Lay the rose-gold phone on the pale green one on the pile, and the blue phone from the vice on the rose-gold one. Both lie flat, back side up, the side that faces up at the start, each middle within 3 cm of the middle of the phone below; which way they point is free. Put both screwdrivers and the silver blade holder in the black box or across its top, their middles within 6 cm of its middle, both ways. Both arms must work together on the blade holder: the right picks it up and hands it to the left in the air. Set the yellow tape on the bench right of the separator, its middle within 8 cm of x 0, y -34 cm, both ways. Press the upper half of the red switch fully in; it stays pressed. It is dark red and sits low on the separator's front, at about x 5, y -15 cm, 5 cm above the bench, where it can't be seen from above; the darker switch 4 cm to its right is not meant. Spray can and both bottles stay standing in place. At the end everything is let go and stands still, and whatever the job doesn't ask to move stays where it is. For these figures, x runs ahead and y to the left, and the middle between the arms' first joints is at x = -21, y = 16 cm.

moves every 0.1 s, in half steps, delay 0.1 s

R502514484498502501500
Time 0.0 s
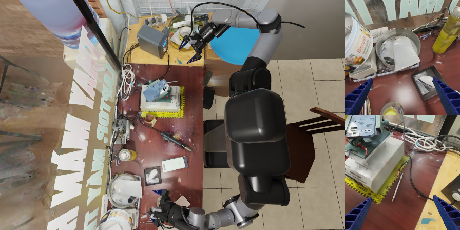C577 R516751399429559462453500588104e610672388 L469752189422559519525502597104e580738180

R505528468498506504500
R509552438496510505500
R510566418496512508500
R511570398494512509465
R509570392494516509465
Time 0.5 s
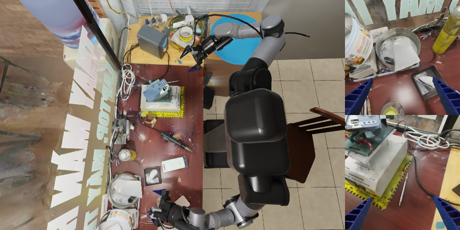C577 R518763387423555467460499592097e616679383 L469752189422559519525502597104e580738180

R509568388495516511460
R509566385493516512460
R509572392493516512460
R509582402494514509460
R507582418496512508470
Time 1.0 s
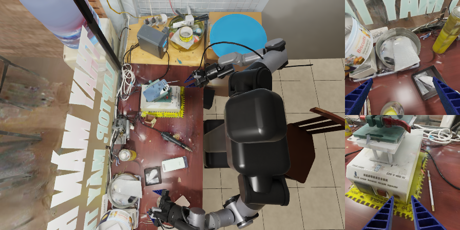C577 R521784358414546478475499597014e629701366 L469752189422559519525502597104e580738180

R506580431497512507486
R505560451496508505500
R504540466497506502500
R501520487
R500506493
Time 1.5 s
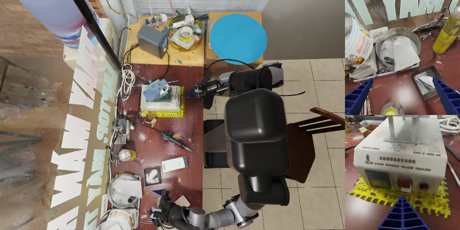C577 R522796347411542483482500598000e631716350 L469752189422559519525502597104e580738180

hold
hold
R481500501
R463498503
R464496500
R476498497
